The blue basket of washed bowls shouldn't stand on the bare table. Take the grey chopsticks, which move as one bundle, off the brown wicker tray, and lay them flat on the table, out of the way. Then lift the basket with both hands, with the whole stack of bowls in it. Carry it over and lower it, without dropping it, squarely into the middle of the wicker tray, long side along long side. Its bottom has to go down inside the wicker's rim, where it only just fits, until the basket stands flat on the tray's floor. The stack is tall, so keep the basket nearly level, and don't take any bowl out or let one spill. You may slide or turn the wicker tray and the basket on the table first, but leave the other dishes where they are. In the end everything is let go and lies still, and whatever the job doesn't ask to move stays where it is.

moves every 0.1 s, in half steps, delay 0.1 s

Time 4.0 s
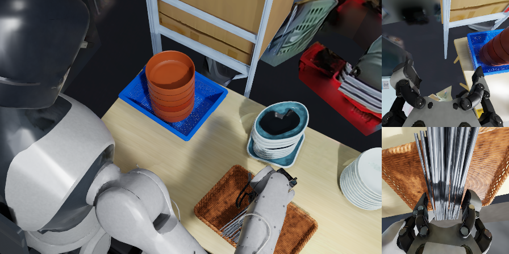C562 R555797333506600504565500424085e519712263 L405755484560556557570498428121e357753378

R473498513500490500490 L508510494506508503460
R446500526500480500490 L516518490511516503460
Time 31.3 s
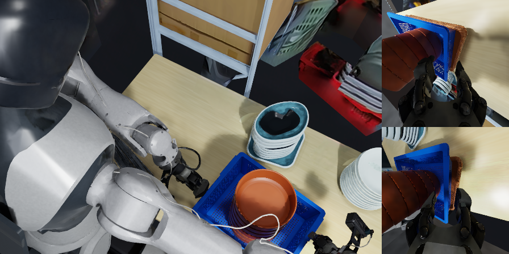C562 R590782309483581557566552446045e532693273 L506782346552580470438560551045e409720412

hold
hold
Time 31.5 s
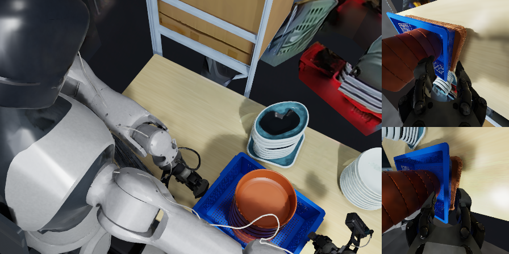C562 R590782309483581557566552446045e532693273 L506782346552580470438560551045e409720412

hold
hold
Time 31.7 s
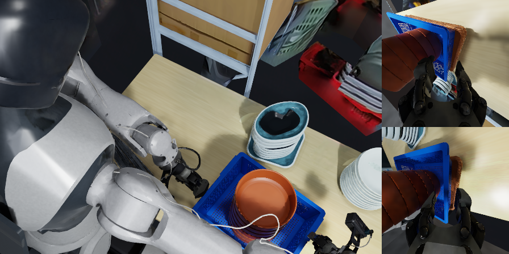C562 R590782309483581557566552445045e532693273 L506782346552580470438560551045e409720412

hold
hold
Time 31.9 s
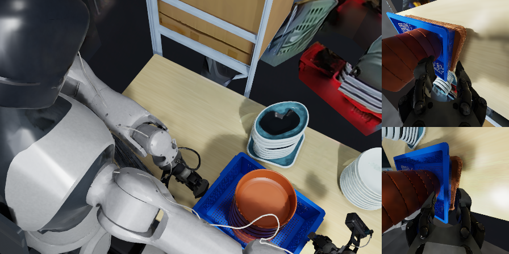C562 R590782309483581557566552445045e532693273 L506782346552580470438560551045e409720412

hold
hold
